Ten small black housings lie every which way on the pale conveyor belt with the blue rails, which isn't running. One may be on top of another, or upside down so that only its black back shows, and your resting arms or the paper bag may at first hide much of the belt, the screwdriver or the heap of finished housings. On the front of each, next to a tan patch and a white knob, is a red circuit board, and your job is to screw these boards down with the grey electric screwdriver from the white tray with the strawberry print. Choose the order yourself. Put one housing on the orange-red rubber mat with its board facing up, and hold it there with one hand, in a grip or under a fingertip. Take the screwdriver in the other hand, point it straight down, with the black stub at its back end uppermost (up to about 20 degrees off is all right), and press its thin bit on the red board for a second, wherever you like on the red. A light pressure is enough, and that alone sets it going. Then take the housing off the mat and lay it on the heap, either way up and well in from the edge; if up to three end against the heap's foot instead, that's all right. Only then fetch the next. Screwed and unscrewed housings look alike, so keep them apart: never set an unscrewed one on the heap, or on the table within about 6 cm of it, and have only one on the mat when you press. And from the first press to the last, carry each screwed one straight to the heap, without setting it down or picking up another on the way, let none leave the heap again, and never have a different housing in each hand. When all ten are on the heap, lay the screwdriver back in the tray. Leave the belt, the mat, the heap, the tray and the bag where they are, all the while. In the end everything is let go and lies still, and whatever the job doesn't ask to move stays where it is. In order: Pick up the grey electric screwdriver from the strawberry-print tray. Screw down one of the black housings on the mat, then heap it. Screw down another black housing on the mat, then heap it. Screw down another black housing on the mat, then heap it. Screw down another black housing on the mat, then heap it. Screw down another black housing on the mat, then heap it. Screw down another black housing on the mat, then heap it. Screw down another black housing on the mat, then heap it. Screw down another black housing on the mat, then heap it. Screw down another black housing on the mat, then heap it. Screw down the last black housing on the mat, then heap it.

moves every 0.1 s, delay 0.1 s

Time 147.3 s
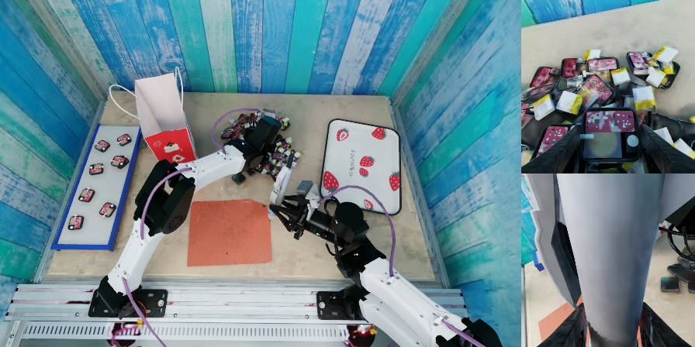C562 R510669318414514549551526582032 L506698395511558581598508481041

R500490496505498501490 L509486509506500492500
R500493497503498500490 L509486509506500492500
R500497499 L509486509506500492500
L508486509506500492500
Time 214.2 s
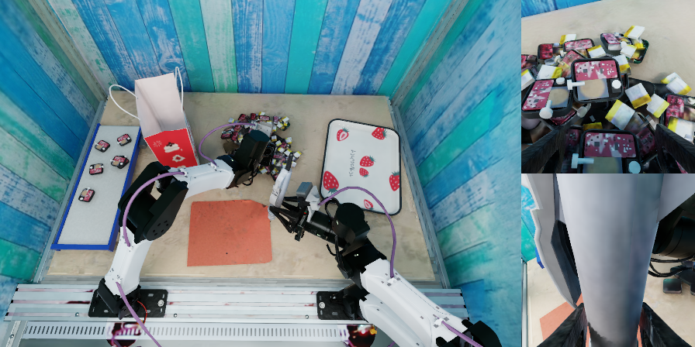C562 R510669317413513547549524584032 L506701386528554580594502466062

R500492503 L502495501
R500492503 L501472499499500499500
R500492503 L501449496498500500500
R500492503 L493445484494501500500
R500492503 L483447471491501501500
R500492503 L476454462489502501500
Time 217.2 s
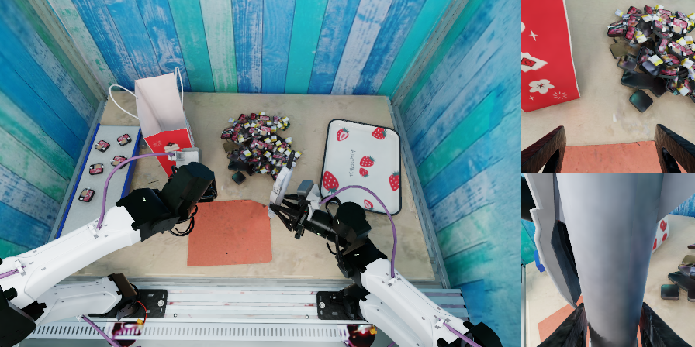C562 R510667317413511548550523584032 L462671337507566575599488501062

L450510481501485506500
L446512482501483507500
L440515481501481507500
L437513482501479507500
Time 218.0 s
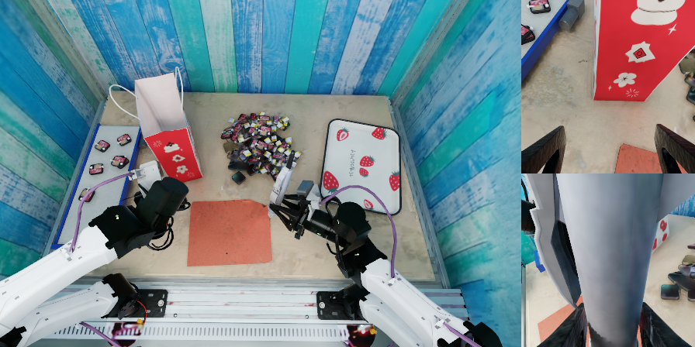C562 R510667317413511548550523584032 L437675332482562577594488531062

L448511485500481509500
L446511485499480510500
L444512485498479510500
L451511485498482510500
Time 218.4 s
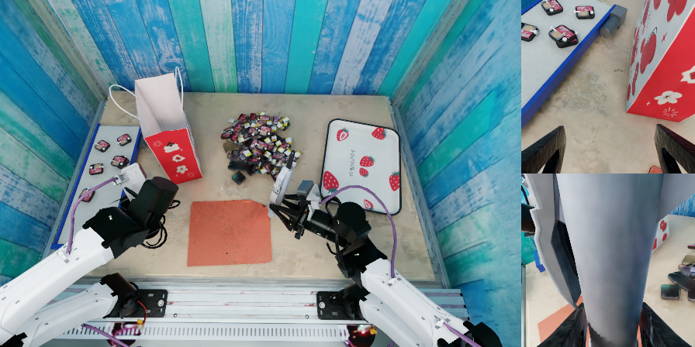C562 R510667317413511548550523584032 L425677331467560573587489548062

L452510488499480509500
L451509492500479509500
L444505497501474509500
L445502500502474508500
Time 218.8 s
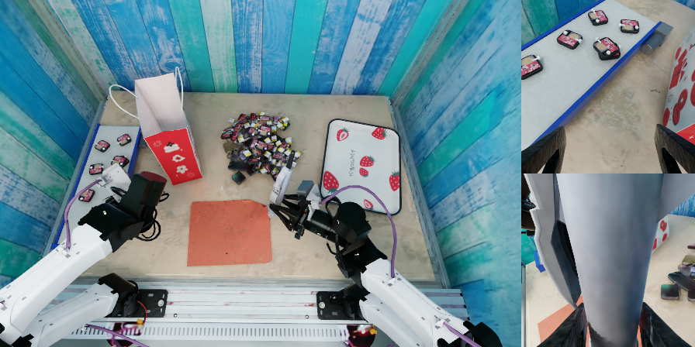C562 R510667317413511548550523584032 L412678332450557565575491565062

L460499498502481507500
L462495500503482506500
L459492502504481506500
L462492502503482506500
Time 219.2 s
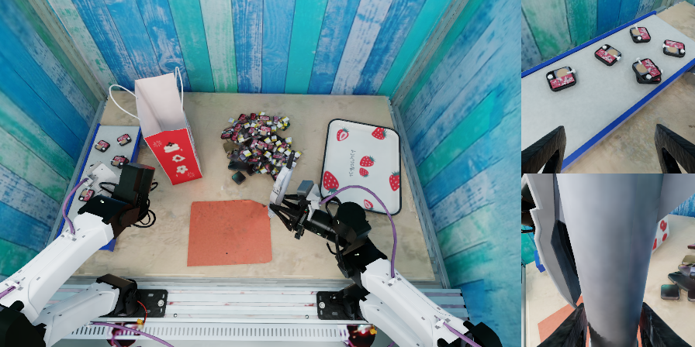C562 R510667317413511548550523584032 L399680334436555554560493579062

L462494504503482506500
L461496505502482506500
L459498504502482506500
L459505502500482506500
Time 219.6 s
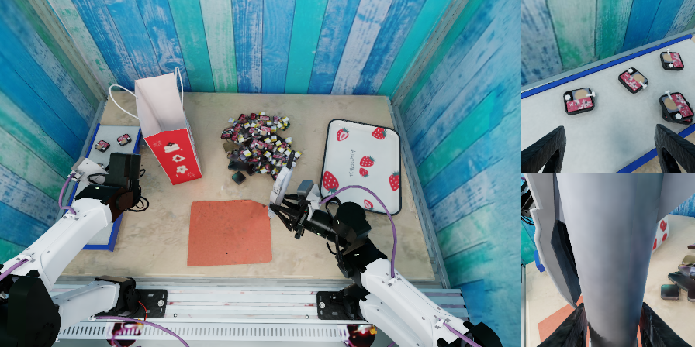C562 R510667317413511548550523584032 L387681337426553541545493589062

L463509500498484505500
L465511498496485505500
L471508497497487505500
L480507493497491505500
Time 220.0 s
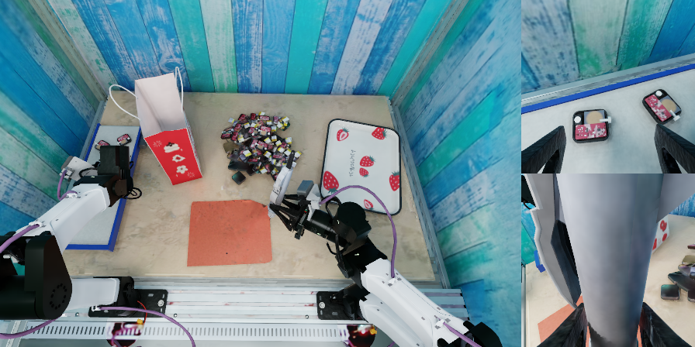C562 R510667317413511548550523584032 L376687339420553528530496595062

L487507491497494504500
L491507489496495504500
L492509487495496504500
L493510485494496504500
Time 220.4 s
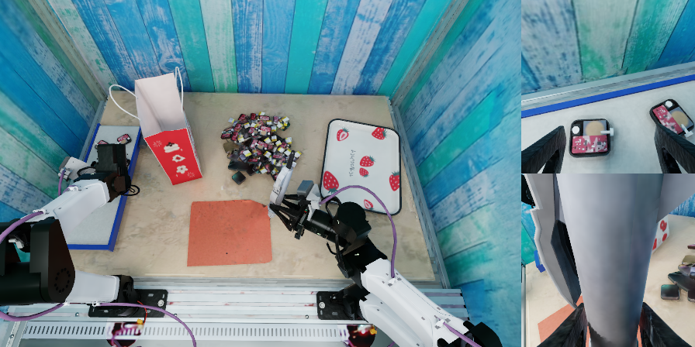C562 R510667317413511548550523584032 L373690341419553525526495596062

L493510484494496504500
L494512482493496504500
L494514480492496504500
L494513479492496504500
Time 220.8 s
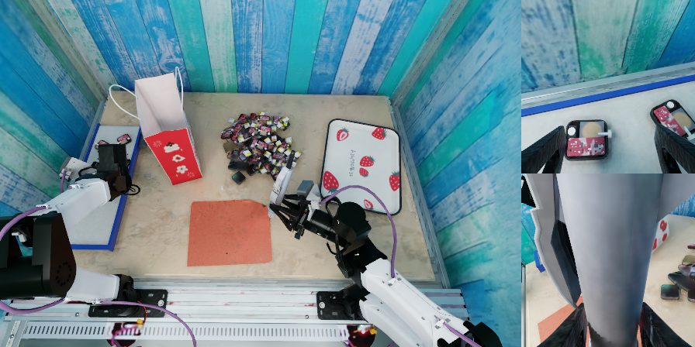C562 R510667317413511548550523584032 L373692341418553524525495597062

L494510480492496504500
L494506481493496504500
L495505481493497504500
L495504482493497504500
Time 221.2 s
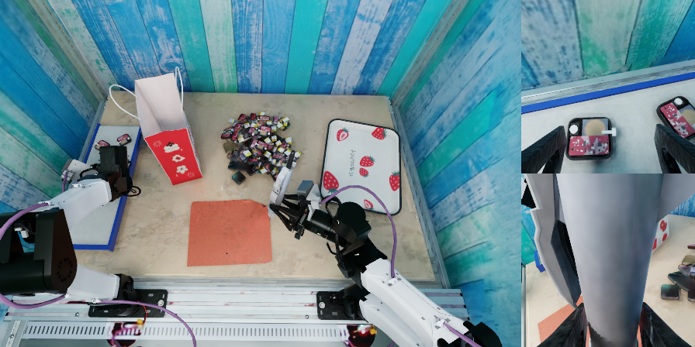C562 R510667317413511548550523584032 L372693341418553523525496597062

L496504482493497504500
L496504481493497504500
L496504481493497504500
L496504481493497504500
L496504481493497504500
L496504481493497504500
L496504484494498503500
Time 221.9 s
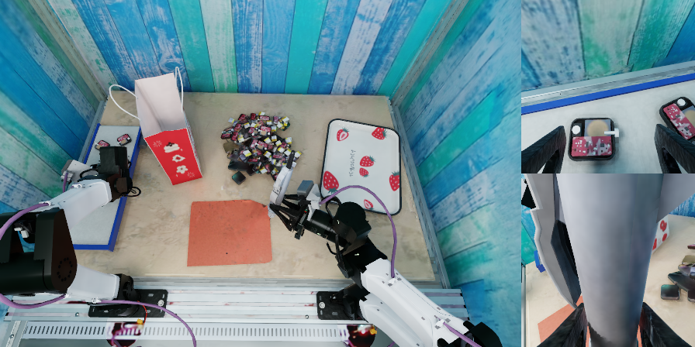C562 R510667318413511548550523584032 L372693340418552522524497597062

L497502488495498502500
L498500492496499501500
L500499494497500501500
L500499495
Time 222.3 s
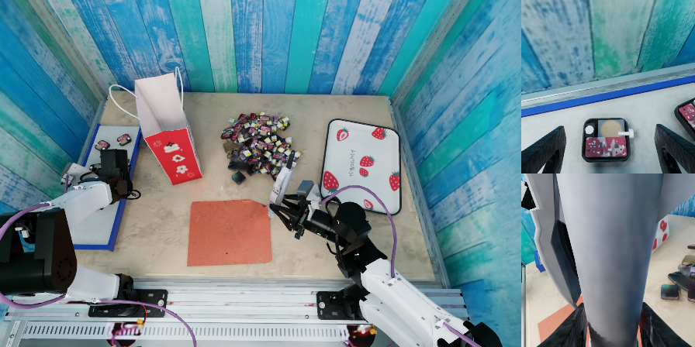C562 R510667318413511548550523584032 L371694338416551519522500597062

L500500495
L500500495
L500500495
L500500495
L500500495
L500499495
L500499496
L500499496
L500499496
L500499496
L502506496498499500500
L503513496499498500500
L504519497
L505523498
L504519500
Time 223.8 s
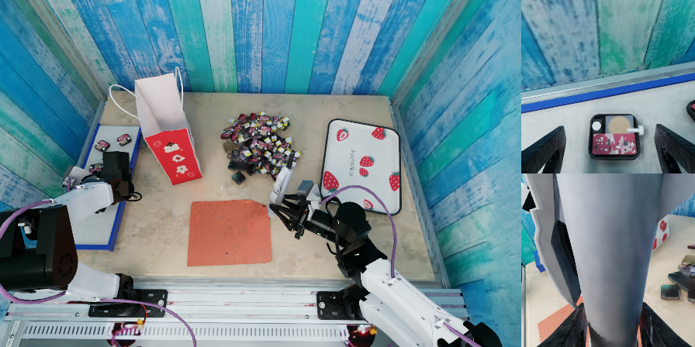C562 R510667318413511548550523584032 L371698336415551516520503598062

L504511504
L504508505
L505509505
L505511504
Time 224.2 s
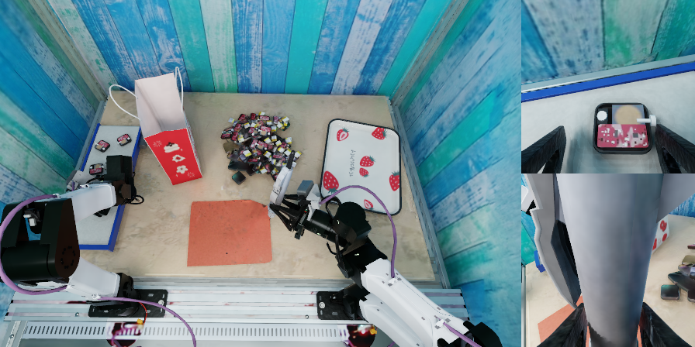C562 R510667318413511548550523584032 L371701335415551515519504598062

L505512504501501500500
L505512504
L506511503
L507511502499502498500
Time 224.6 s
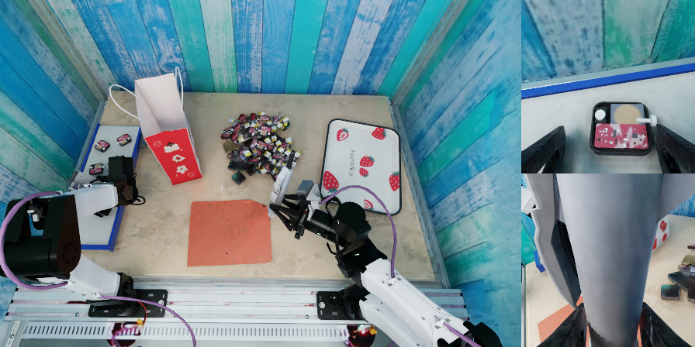C562 R510667318413511548550523584032 L370702335414549515518502598062

L507511502498503497500
L507511502498503497500
L507511502498503497500
L507511502498503497500
L507511502498503497500
L507511502498503497500
L507511502498503497500
L507511502498503497500
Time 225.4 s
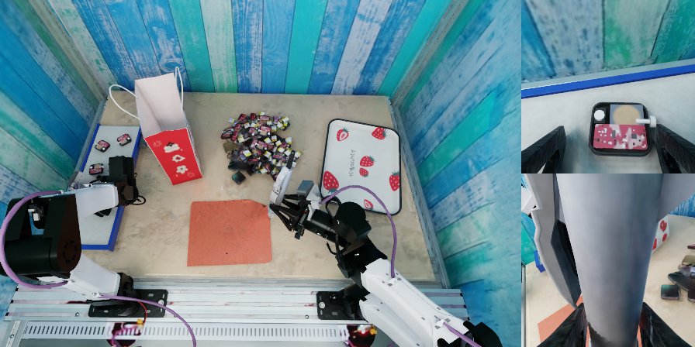C562 R510667318413511548550522584032 L370702335414549515517501598062

L507511501498503497500
L506511501498503497500
L506511501497503496500
L506511500497503495500
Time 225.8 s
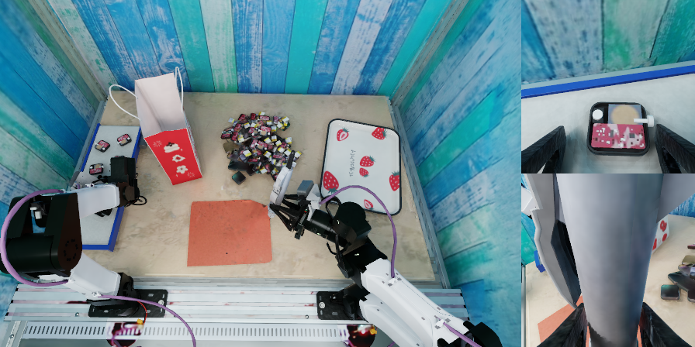C562 R510667318413511548550522584032 L371702336413547515517501598062

L506511501497503495500
L506510501498503495500
L506510501498503495495
L506510501497503495495
L506511501497503495495
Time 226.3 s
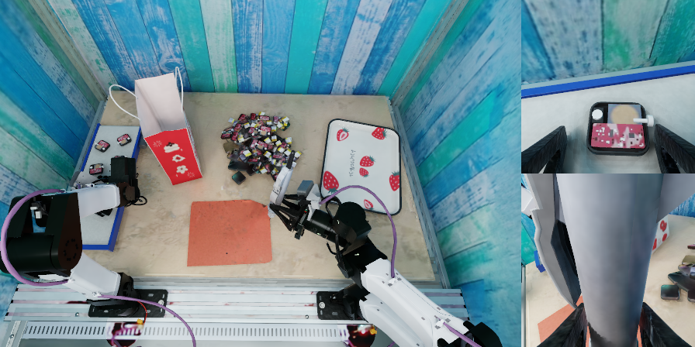C562 R510667318413511548550522584032 L371702336413547515517501598059

L506510501497503495495
L506510501498503495495
L505510501498503495495
L505510501498503495495
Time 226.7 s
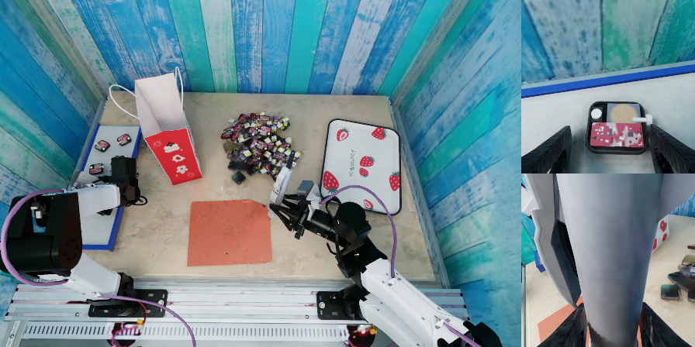C562 R510667318413511548550522584032 L371702336413547515518501598053

L505510500498503495495
L505511500497503495495
L505511500497503495495
L505511500497503495495
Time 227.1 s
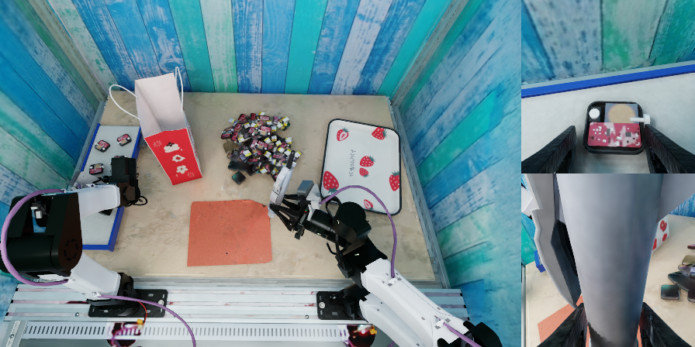C562 R510667318413511548550522584032 L371702336413546515518501598046

L505511500497502495495
L505511500497502495495
L505510500497502494495
L505510501498503494495
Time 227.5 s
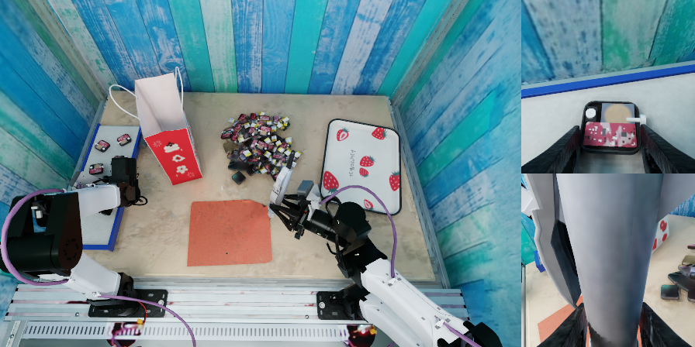C562 R510667318413511548550522584032 L371702336413546515518501598041

L505510501498503494495
L505510501498503494509
L506495496494503494500
L507481492491503494500
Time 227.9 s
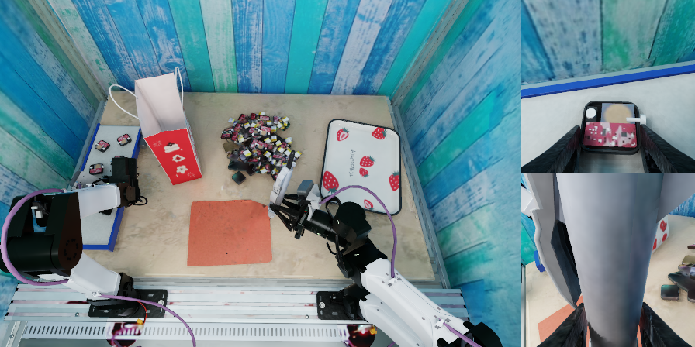C562 R510667318413511548550522584032 L371702336413546515518501598041

L508473489489503494500
L507460491491503496500
L505448496496503498500
L503441499498503499500
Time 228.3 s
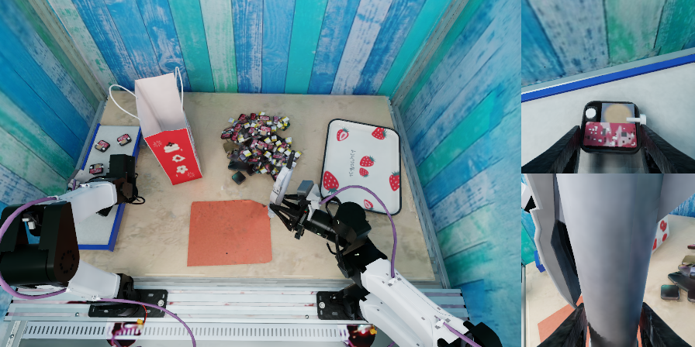C562 R510667318413511548550522584032 L373698333416553513521510597041

L515447498499510499500
L527456496499517499500
L537467497502522499500
L538475499505523499500
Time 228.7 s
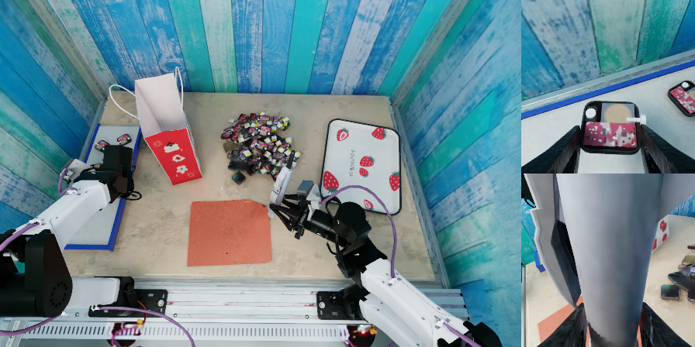C562 R510667318413511548550522584032 L377686334418554520529509595041

L537485498504523500500
L537488499504524500500
L538489501505525500500
L538489502506525499500
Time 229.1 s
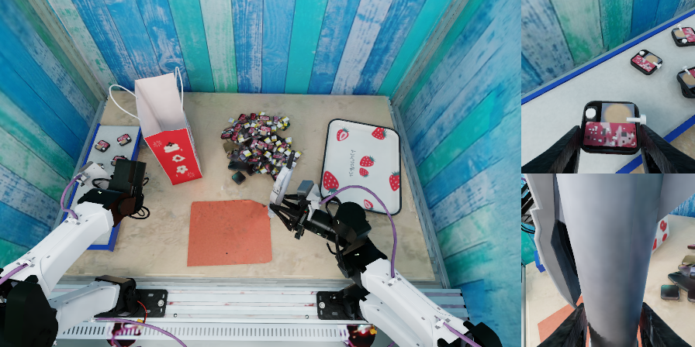C562 R510667318413511548550522584032 L392684332428555543556508583041

L538490503507525499500
L538492503507525498500
L539492504507525498500
L540492506508525497500
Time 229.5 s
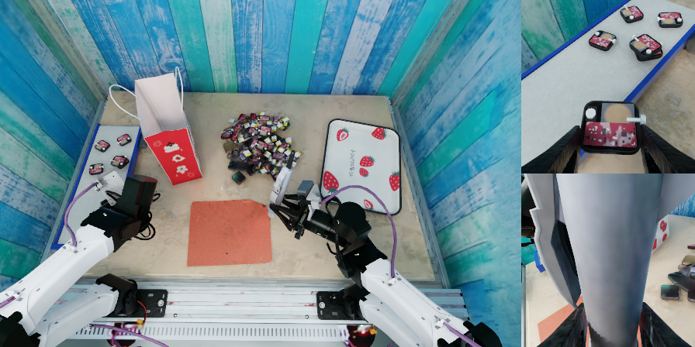C562 R510667318413511548550522584032 L404685330443556561576507565041

L542492507508526497500
L542492507508526496500
L544491507509526496500
L546490508509526495500
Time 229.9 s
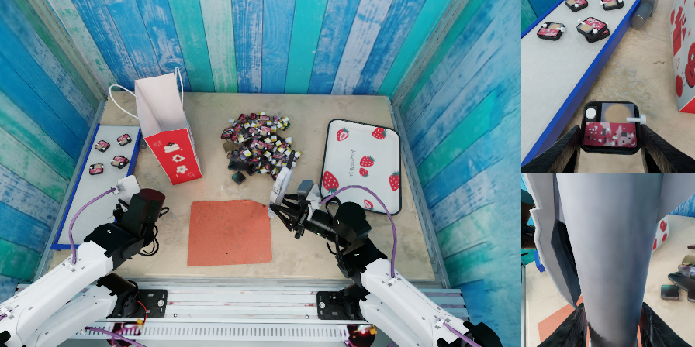C562 R510667318413511548550522584032 L416689329462556574591506542041

L549490508509527495500
L550490508508527495500
L552490507508527495500
L553490507508527495500
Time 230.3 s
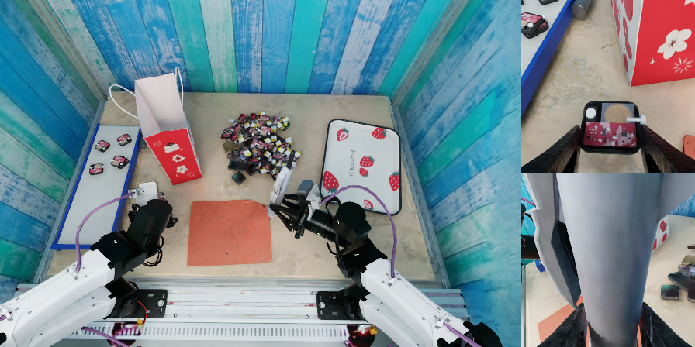C562 R510667318413511548550522584032 L429693329484557581599505516041

L555489506508527495500
L556489505508527494500
L557486504509528493500
L558485503509528493500
